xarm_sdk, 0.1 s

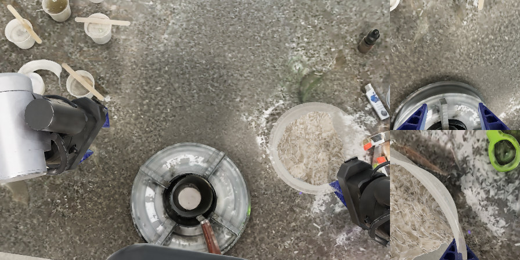R 321 -261 80, 35 21 -91, -78 -48 -41, 3. L 325 168 187, 23 -11 -97, 87 -42 26, 51. Camera 140 -26 1048, 25 4 -97, 14 -99 0
right.set_servo_cartesian([321.3, -261.2, 80.4, -156.0, 0.2, -58.6])
right.set_gripper_position(23)
left.set_servo_cartesian([324.9, 168.4, 186.9, 165.1, -0.3, 64.5])
left.set_gripper_position(422)

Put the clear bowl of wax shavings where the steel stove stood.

right.set_servo_cartesian([349.3, -226.1, 81.3, -155.9, 0.2, -56.1])
right.set_gripper_position(0)
left.set_servo_cartesian([324.7, 168.3, 186.9, 165.1, -0.3, 64.5])
left.set_gripper_position(426)
